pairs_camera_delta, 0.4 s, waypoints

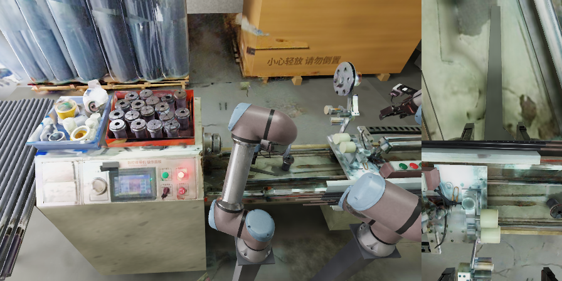R 799 -105 1091, -2 27 96, -100 5 -3, 87. L 270 123 1544, 0 70 72, -27 69 -67, 46. Camera 1288, 0 -70 -71

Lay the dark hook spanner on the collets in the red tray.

L: position x=-1 y=+59 z=+59 rotation rx=-0.1 ry=+0.0 rz=+0.0 grip=-1
